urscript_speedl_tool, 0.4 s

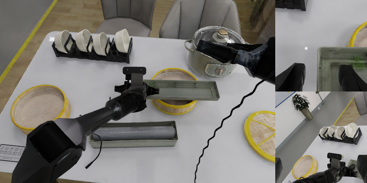R 160 263 296, -66 21 72, 71 50 50, 89. L 0 626 480, 3 66 75, 100 1 -6, 38. Camera 734, 0 81 59, 100 0 0

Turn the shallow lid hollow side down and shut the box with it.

speedl(in_tool([0.000, 0.000, 0.000, 0.00, 0.00, 0.00]), a=5) # right
rq_move(0) # right
speedl(in_tool([-0.002, -0.001, 0.000, -0.02, 0.00, 0.00]), a=5) # left
rq_move(148) # left
